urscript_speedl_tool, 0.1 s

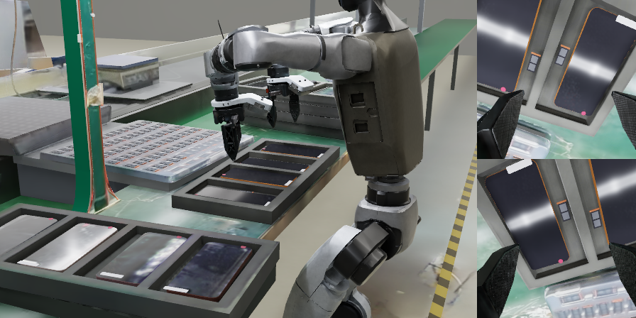R 115 341 1451, 11 99 -10, -70 1 -71, 79. L -5 342 1184, 14 99 -1, -8 0 -100, 80. Camera 451, 0 29 96, 100 0 0

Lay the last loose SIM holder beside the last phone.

halt
